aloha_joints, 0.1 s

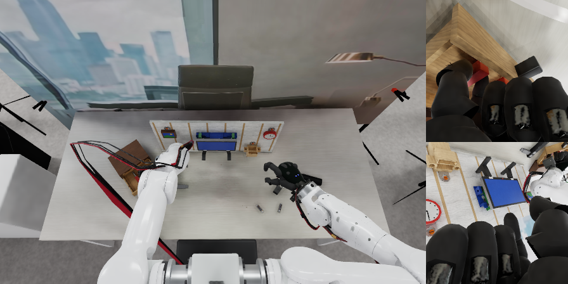R joints -52 7 10 -124 -8 -12 -35, 358 -206 279, 5 85 -52, -99 -2 -14, 23, tips -18 -132 192, -8 -160 191, -19 -118 105, -9 -115 98, 5 -116 88. L joints 15 -97 95 -37 158 51 72, 460 332 21, 27 20 -94, -60 80 0, 12, tips -11 145 196, -9 160 188, -13 122 113, 1 121 103, 13 122 91. Camera 22 -5 1233, 45 1 -89, -2 -100 -2
[0.257, -1.698, 1.661, -0.654, 2.758, 0.888, 1.258, 0.13, -0.011, 0.145, 0.196, -0.009, 0.160, 0.188, -0.013, 0.122, 0.113, 0.001, 0.121, 0.103, 0.013, 0.122, 0.091, -0.912, 0.120, 0.172, -2.162, -0.148, -0.216, -0.603, 0.24, -0.018, -0.132, 0.192, -0.008, -0.160, 0.191, -0.019, -0.118, 0.105, -0.009, -0.115, 0.098, 0.005, -0.116, 0.088]

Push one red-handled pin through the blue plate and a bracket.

[0.253, -1.699, 1.661, -0.662, 2.760, 0.883, 1.256, 0.00, -0.011, 0.145, 0.196, -0.009, 0.160, 0.188, -0.013, 0.122, 0.113, 0.001, 0.121, 0.103, 0.013, 0.122, 0.090, -0.912, 0.120, 0.172, -2.162, -0.148, -0.216, -0.603, 0.26, -0.017, -0.132, 0.192, -0.008, -0.160, 0.191, -0.019, -0.118, 0.105, -0.009, -0.115, 0.098, 0.005, -0.116, 0.088]
